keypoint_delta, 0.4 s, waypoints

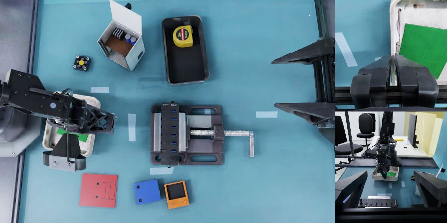R 184 484 155, -100 -3 0, 0 -3 100, 70. L -219 747 130, 2 100 1, -99 1 15, 2. Camera 806, -3 98 22, 100 3 0

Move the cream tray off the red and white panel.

R500500500500500500500500500 L498504505503501496494501498
